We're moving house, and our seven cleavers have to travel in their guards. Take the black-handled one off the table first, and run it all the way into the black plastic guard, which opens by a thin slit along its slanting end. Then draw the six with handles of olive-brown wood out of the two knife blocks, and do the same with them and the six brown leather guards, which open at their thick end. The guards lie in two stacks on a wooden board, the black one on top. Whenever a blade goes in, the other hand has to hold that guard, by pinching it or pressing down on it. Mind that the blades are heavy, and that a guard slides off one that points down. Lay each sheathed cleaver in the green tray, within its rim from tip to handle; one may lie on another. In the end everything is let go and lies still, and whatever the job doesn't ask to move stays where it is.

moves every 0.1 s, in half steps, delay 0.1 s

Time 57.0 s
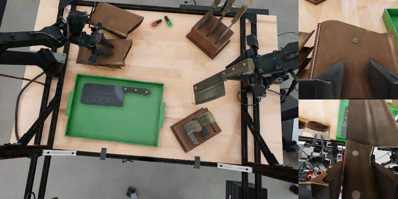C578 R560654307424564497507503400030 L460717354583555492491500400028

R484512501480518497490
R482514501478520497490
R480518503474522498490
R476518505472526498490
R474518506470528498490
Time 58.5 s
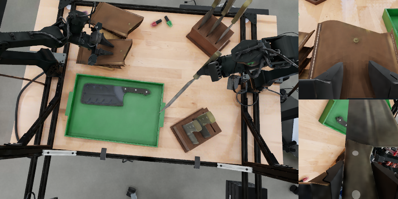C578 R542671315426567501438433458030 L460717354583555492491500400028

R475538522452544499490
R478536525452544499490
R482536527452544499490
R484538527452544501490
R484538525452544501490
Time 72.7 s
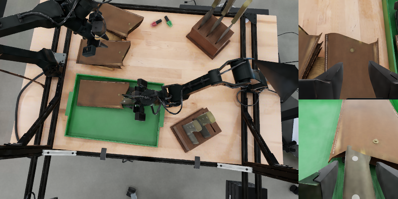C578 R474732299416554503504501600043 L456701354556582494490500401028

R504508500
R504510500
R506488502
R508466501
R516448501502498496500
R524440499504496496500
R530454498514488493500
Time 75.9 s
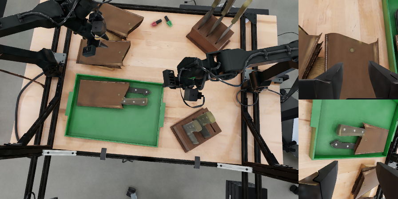C578 R518688305439579493422439486043 L456701354556582494490500401028

R542482497524464497500
R542484499524464497500
R542484497522464497500
R542484495522464499500
R540484494522464499500
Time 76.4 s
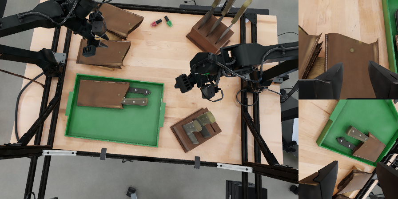C578 R528682305443582490431446451043 L456701354556582494490500401028

R540486494522464499500
R540486492522464499500
R537486490522464499500
R535486488522464499500
R535488486520464499500
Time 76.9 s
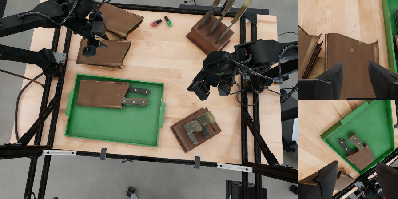C578 R537677303446583488451458424043 L456701354556582494490500401028

R535488486520464499500
R535488484520462501500
R533488482520462501500
R531488480520462501500
R531488478518462501500
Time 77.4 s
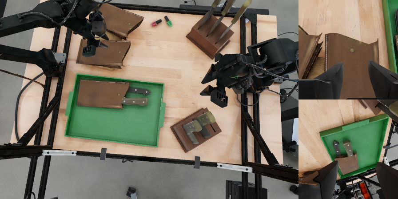C578 R545672299449585485480472406043 L456701354556582494490500401028

R529488476518462503500
R526490470516462503505
R524490468516462503505
R524490462516462503500
R522490461516462505500
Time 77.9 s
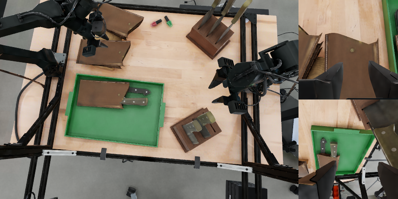C578 R552668292451585481513486402047 L456701354556582494490500401028

R512496475510478501500
R509498479508482500500
R509498477506482502500
R510498473506482502500
R507502484506488500500
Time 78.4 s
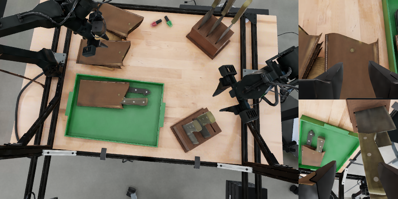C578 R555666285452585477534494406047 L456701354556582494490500401028

R503502488504492500500
R503502488504492500500
R505502488504492500500
R503504490502494500500
R503504490502494500500
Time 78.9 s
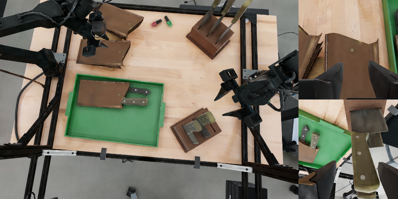C578 R556665281452585476541497409047 L456701354556582494490500401028

R503504490504494498500
R503502492504494498500
R502504496
R502506496502496498500
R502504496
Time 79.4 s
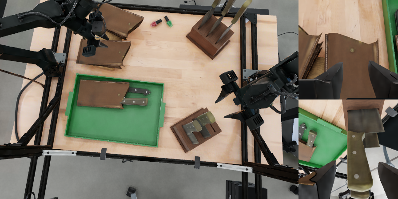C578 R557665280453585475545498411047 L456701354556582494490500401028

R502504498
R500506500
R500506500
R500506500
R500504498
R500504500
R500506500
R500506500
R502506500
R500504500
R500506500
R500506500
R502506500
R502504500
R502506500
R500506498
R502506498
R500504500
R500506500
R500504500
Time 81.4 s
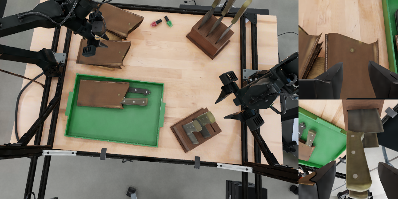C578 R557665279453585475546499411047 L456701354556582494490500401028

R502506500
R502506500
R500506500
R500508500
R500506500
R502506500
R502506500
R496516496 L500510502500498494500
R492526495 L502520502499498490500
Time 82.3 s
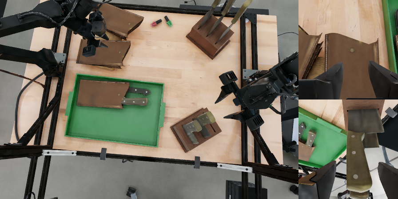C578 R557665279453585475546499411047 L456701354557582494490500401028

R492532495502498500500 L502526502499500488500
R492532493 L502524502499500486500
R490532495504498500500 L502528500499500486500
R490532495 L502526500497500486500
R496522496 L502514500500500492500
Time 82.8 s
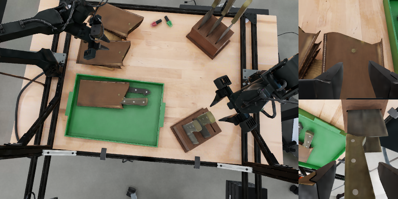C578 R554671278453584475547500411047 L457708354565575494491500400028

R494522496 L502516500500500492500
R492528495502498498500 L502522500499500488500
R490534495 L500528502497500486500
R490534493 L502528502497500486500
R490532495504498498500 L502526500499500488500
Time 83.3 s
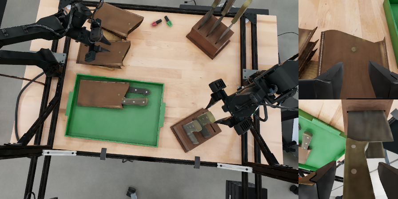C578 R552677276453585475547501412047 L457713354572569493491500400028

R490528493 L502526500499500490500
R487528491 L502528502499500490500
R487526491 L502528502500500492500
R485522491 L500526500
R483518491 L500524498
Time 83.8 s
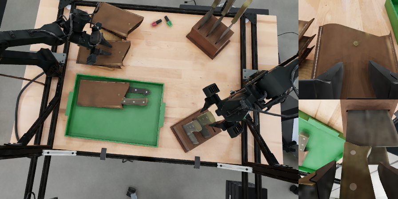C578 R549682274453585476548502412047 L457720355578562493491501400028

R490514495 L500514500
R498510498 L500504500
R502508500502498498460
R502506500502498498460
R502506500502500498465 L498504500
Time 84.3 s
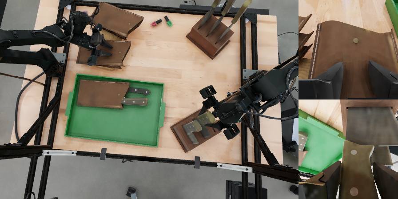C578 R547684273453585476548502413034 L457722355579562493490501400028

R500504500500500498468
R502506500500500498468
R502506500502500498468
R502494500
R500482500
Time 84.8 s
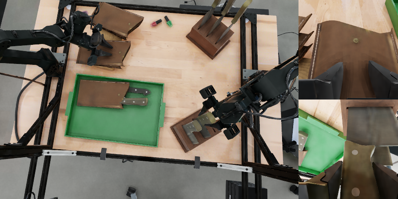C578 R547684273453585476549502413033 L457722355579561493490501400028

R500474500
R500476500
R500476500
R500476500
R500474500
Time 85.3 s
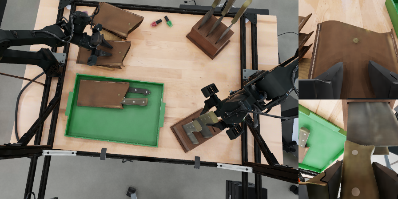C578 R547677273454585476549502413033 L457722355579562493490501400028

R502472502
R502474500
R502474500
R500480500
R500478502
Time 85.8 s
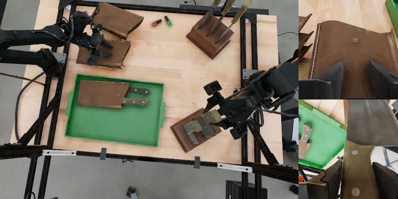C578 R547670273454585476548502413033 L457722355578562493490501400028

R500476502500500500490
R500474502
R500476502
R500474502500502500490
R502472504
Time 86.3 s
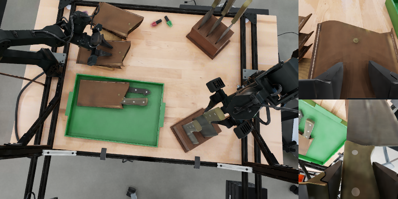C578 R547663274453585476548502412033 L457722355578562493490501400028

R502482502
R503488512498504504490
R503490520499506510490
R504488526497506512490
R506490526497506512490
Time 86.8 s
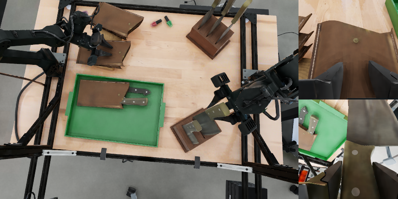C578 R548658276448582476546504411033 L457722355578562493490501400028

R505490524497506510490
R507494522497506510490
R508496526499508512490
R510496527497508512490
R508496530497508514490
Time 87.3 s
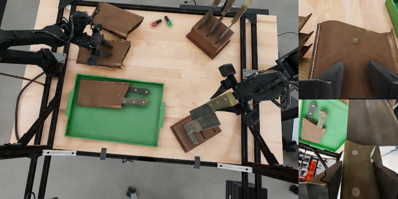C578 R549655283438575478540506408033 L457722355578562493490501400028

R508498528497508512490
R508500528497508512490
R508500530497510512490
R510502527497508512490
R509500523497508512490
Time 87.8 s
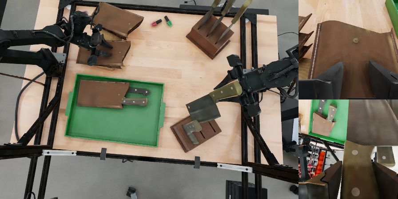C578 R552654290428566480533507406033 L457722355578562493490501400028

R507502522499508512490
R505502516499506508490
R505504516498504506490
R505506516498504506490
R507504514498504506490
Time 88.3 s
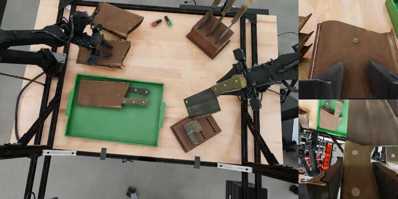C578 R553654295421559483527507404033 L457722355578562493490501400028

R505504512498504506490
R505504512498504506490
R503504512498504506490
R505502510498504504490
R503504510500504504490
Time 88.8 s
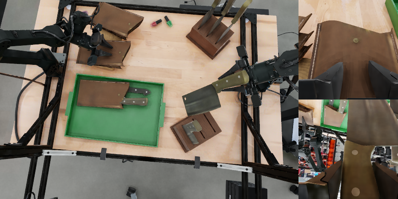C578 R555655298418554484523507403033 L457722355578562493490501400028

R503504510500504504490
R503504510
R504504508498502502490
R502504506
R502504504498502504490
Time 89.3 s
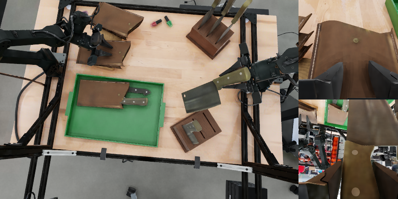C578 R556655300415551486520507402033 L457722355578562493490501400028

R502502508498504504490
R502504508498504504490
R502506508500504504490
R502504506
R500504504
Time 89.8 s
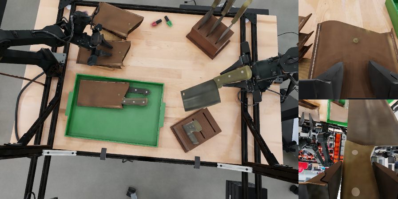C578 R556655302413548488517507402033 L457722355578562493490501400028

hold
hold
hold
hold
R500502500498500500490
R498504498496502500490
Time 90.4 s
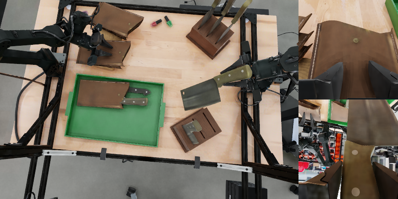C578 R556656303413548488517507402033 L457722355578562493490501400028

R494504500492506499490
R490506501488508497490
R486510503484510497490
R484514501480512495490
R480516501478514493490
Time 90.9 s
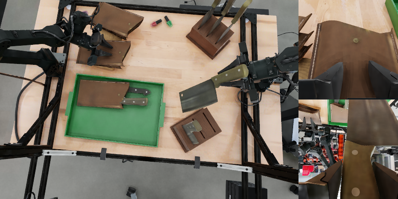C578 R554657303413548489511497401033 L457722355578562493490501400028

R478518501474516494490
R476520503472520496490
R474522506468522494490
R472524508463522492490
R471528512463524492490
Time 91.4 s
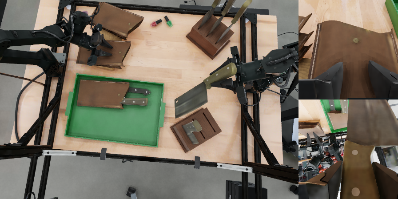C578 R549662304414550492493473404033 L457722355578562493490501400028

R471530510460526495490
R471532512457528493490
R471534514455530493490
R471536518453530493490
R471538520453532493490
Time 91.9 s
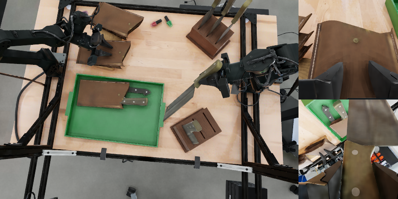C578 R541670307415552494470442424033 L457722355578562493490501400028

R471540522451534493490
R473540522450534495490
R474542528450534495490
R476542528449534493490
R478542527449536493490
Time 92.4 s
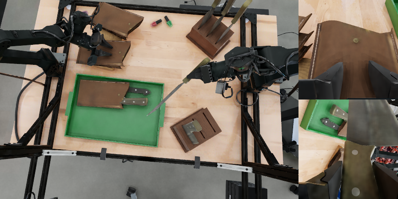C578 R534680313416555497449421466033 L457722355578562493490501400028

R480544529448538495490
R484544531448538497490
R486544533448536497490
R488544531448536497490
R490542531448536497490
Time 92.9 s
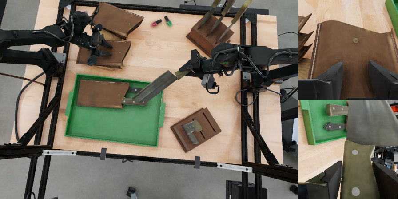C578 R530691321418557499444420521033 L457722355578562493490501400028

R494544530450536497490
R496542532452536497490
R498540530452536497490
R500538530452534497490
R502538528454532499490
